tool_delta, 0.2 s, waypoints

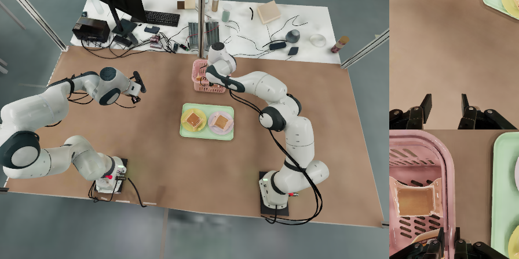R 123 1124 762, -2 100 1, -8 1 -100, 18. L -347 1023 601, 7 97 25, 44 19 -88, 46. Camera 1266, 1 94 35, 100 -1 0

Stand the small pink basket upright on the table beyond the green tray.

R504502502499502500539 L500500500500500500499
